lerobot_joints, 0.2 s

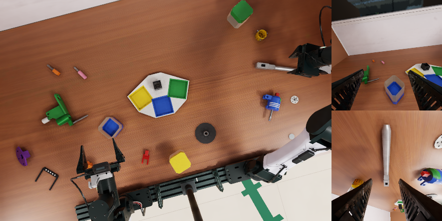R joints -40 128 105 -72 -14 71, 339 -484 68, 11 23 -97, -93 38 -1, 57. L joints -1 2 2 -4 1 9, 241 244 184, 100 -3 -6, -4 -99 -13, 94. Camera 263 22 888, 4 -1 -100, -26 -97 0
{"right_j1.pos": -40.5, "right_j2.pos": 128.4, "right_j3.pos": 104.6, "right_j4.pos": -71.5, "right_j5.pos": -14.2, "right_j6.pos": 71.0, "right_grip.pos": 60, "left_j1.pos": -0.9, "left_j2.pos": 2.1, "left_j3.pos": 1.9, "left_j4.pos": -4.1, "left_j5.pos": 0.8, "left_j6.pos": 8.6, "left_grip.pos": 100}

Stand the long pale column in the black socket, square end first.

{"right_j1.pos": -40.5, "right_j2.pos": 129.0, "right_j3.pos": 103.9, "right_j4.pos": -70.8, "right_j5.pos": -14.7, "right_j6.pos": 71.3, "right_grip.pos": 60, "left_j1.pos": -0.9, "left_j2.pos": 2.1, "left_j3.pos": 1.9, "left_j4.pos": -4.1, "left_j5.pos": 0.8, "left_j6.pos": 8.6, "left_grip.pos": 100}
